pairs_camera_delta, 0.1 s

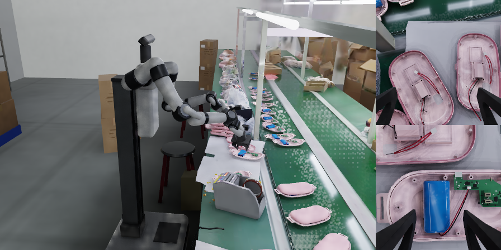R 317 138 1923, 20 71 67, 91 13 -40, 53. L 307 8 2098, 64 77 6, -32 33 -89, 89. Base. Camera 842, 0 -94 -34

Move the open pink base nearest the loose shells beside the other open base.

R: position x=+1 y=+3 z=+4 rotation rx=+0.0 ry=-0.3 rz=+0.0 grip=+1 | base forward=+0 left=+0 turn_left=+0.0
